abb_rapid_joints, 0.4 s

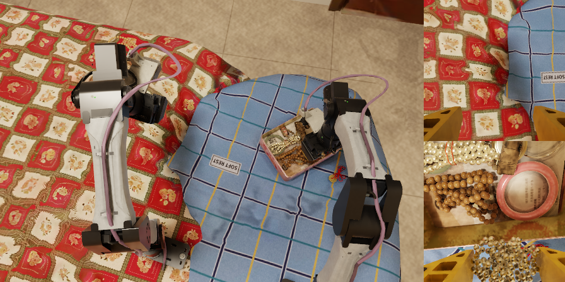R joints 14 120 99 -69 1 -30, 392 -131 101, 1 -1 -100, 70 -71 2, 51. L joints 24 80 103 -86 12 22, 271 311 322, 48 -2 -88, -2 -100 1, 58. Camera -68 33 1070, 37 13 -92, 32 -95 0
T_ROB_R: MoveAbsJ [14.4,119.9,99.2,-68.7,0.8,-30.2], vmax, fine, tool0;
T_ROB_R: g_MoveTo 50.5;
T_ROB_L: MoveAbsJ [23.7,80.1,102.7,-86.4,11.9,21.7], vmax, fine, tool0;
T_ROB_L: g_MoveTo 58.1;

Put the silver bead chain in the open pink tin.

T_ROB_R: MoveAbsJ [13.9,127.4,107.1,-70.6,0.4,-31.3], vmax, fine, tool0;
T_ROB_R: g_MoveTo 47.2;
T_ROB_L: g_MoveTo 57.6;
